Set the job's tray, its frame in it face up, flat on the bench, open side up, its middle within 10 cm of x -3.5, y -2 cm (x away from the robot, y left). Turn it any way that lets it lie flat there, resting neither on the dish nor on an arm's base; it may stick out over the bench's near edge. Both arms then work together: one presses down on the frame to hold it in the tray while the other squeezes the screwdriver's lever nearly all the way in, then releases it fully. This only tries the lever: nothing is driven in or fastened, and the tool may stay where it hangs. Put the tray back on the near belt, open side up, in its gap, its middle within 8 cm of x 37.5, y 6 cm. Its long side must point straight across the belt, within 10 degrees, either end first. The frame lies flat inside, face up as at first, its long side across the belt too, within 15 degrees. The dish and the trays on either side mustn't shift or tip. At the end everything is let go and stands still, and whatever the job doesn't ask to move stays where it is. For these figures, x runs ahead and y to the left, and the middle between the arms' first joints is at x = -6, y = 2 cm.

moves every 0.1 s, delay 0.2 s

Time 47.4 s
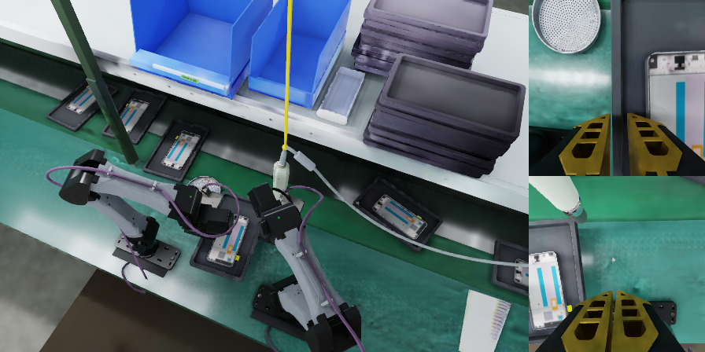C556 R512748367514593534592500461000 L459770388508594534595504469014

L528505538501508497490
L526505525500508496490
L531501526500508494490
L535498530500507493490
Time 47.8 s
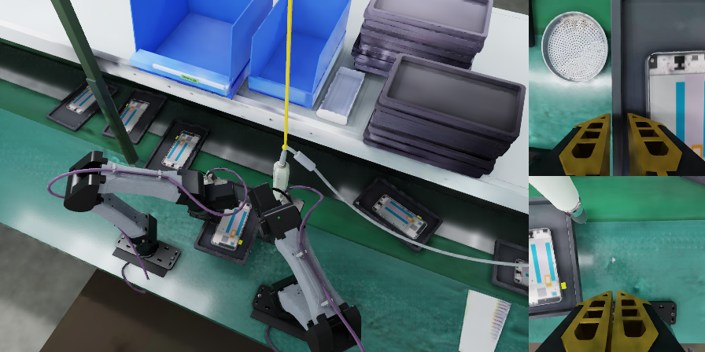C556 R512748367514593534592500461000 L460772398504594534594507468014

L538498540501505493490
L534499532501505492490
L534499532501506492490
L535499535501506492490
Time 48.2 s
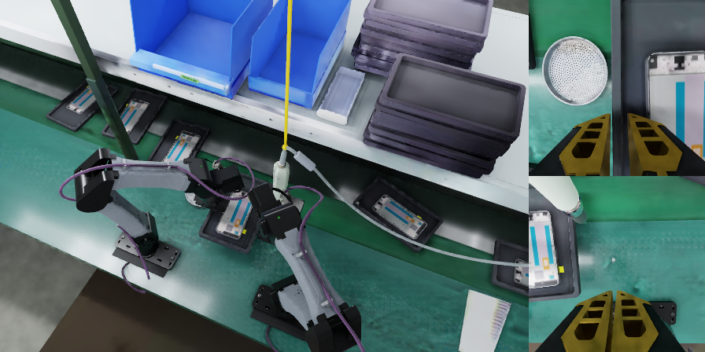C556 R512748367514593534592500461000 L464772409505594533594507465014

L537499543502505492490
L534498534502505492490
L534498534502505492490
L535499537502505492490
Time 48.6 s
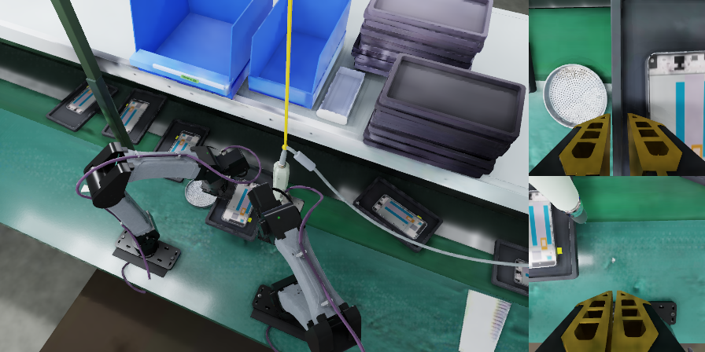C556 R512748367514593534592500461000 L468772419505595532593507464014

L536501545502504492490
L532501537503504492490
L532502537503504492490
L534502539503505493490
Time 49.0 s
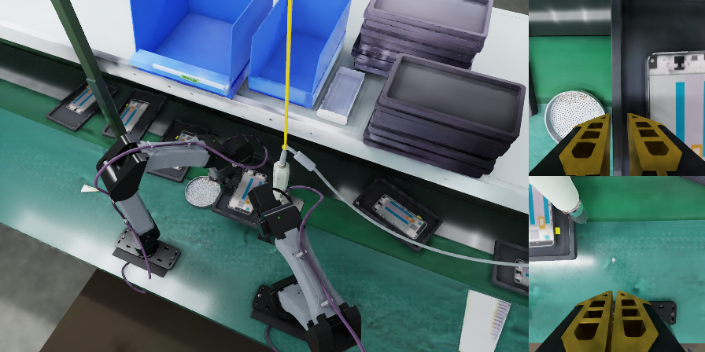C556 R512748367514593534592500461000 L473772430506595531593506463014

L536504547502504493490
L531504537503503492490
L530505536503503492490
L531507537503504493490
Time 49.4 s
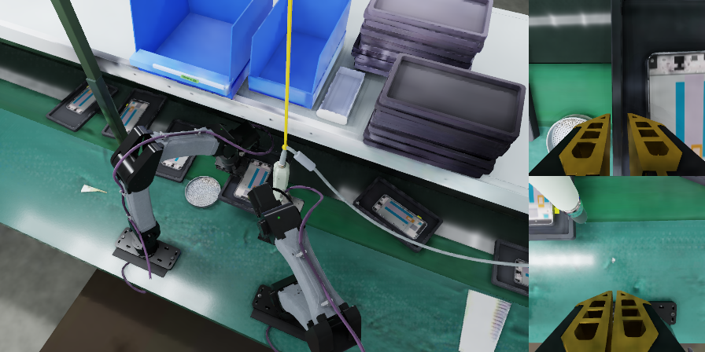C556 R512748367514593534592500461000 L477773440506595531592506462014

L531507539503504493490
L529509539503503493490
L527510537502503493490
L527512534502503493490
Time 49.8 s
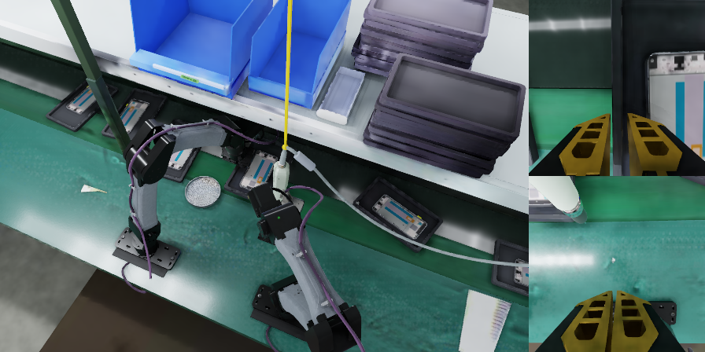C556 R512748367514593534592500461000 L481775450507595531592506461014

L524515530502503493490
L518520520502503494490
L516523514503503494490
L514525510503502493490
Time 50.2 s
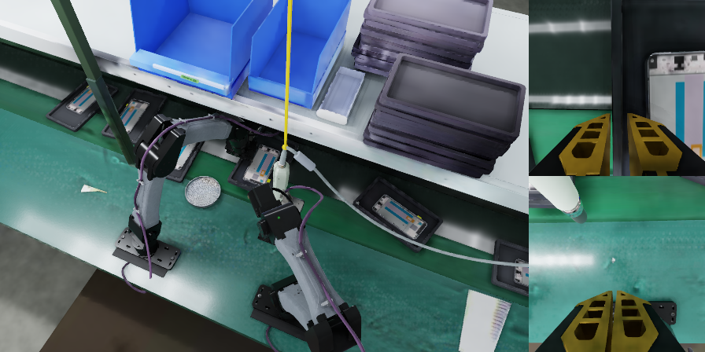C556 R512748367514593534592500461000 L482779456507595530592505461014

L511528506503502493490
L508529503502501494490
L509525503502501494490
L511518504502501495490
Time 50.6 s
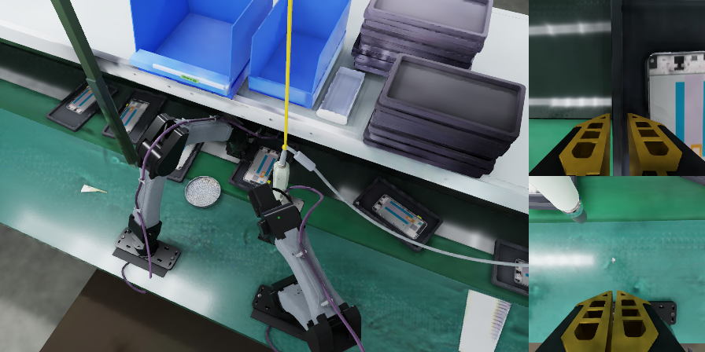C556 R512748367514593534592500461000 L482783457509595531591505460014

L511516503501501495490
L510514503501501496490
L510514503501501496490
L510512503501501496490
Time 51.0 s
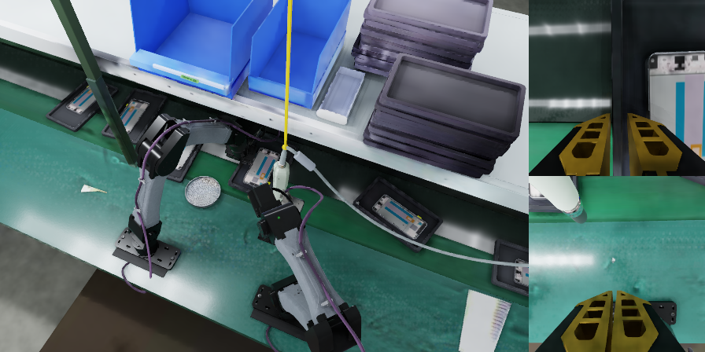C556 R512748367514593534592500461000 L482784457510594532592504460014

L510511503501501496490
L509510503501501496514
L508510502501501497514
L508510502501501497512
L507511501500501497500
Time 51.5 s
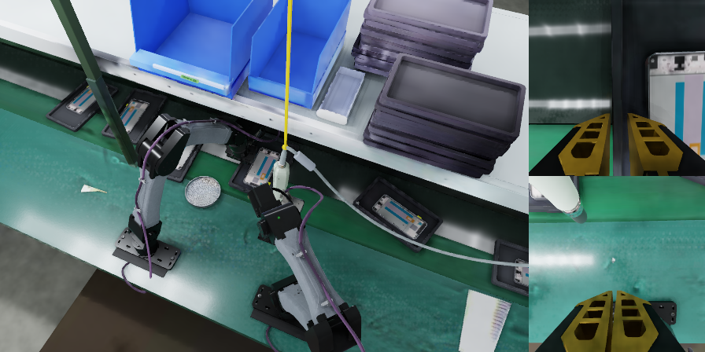C556 R512748367514593534592500461000 L483784457511594532591503460026

L507511501
L506510501
L504503501
L503494501
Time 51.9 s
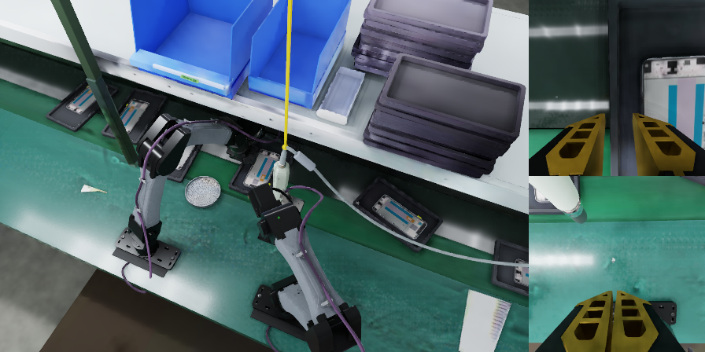C556 R512748367514593534592500461000 L484786458513594532591501459026

L499481497502500499500
L496470493503500499500
L489459483506500497517
L481449474509500496517
